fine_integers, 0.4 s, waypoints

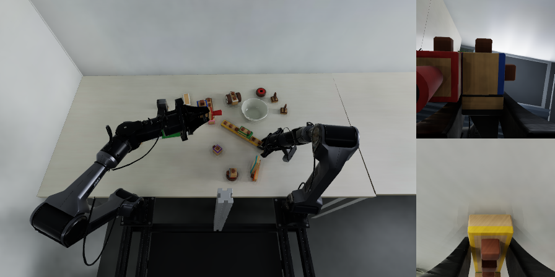R 304 -226 19, 29 42 -86, -82 58 0, 31. L 217 38 380, 39 -92 -7, 16 0 99, 31. Camera -170 16 934, 48 1 -88, 2 -100 0
30409,-22557,1860,-12168,23552,3363,3123,21697,3841,38004,15793,4423,2002,3089

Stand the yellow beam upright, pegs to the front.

30347,-22704,4503,-12008,23581,3422,0,21627,3763,37788,15764,4345,1996,0
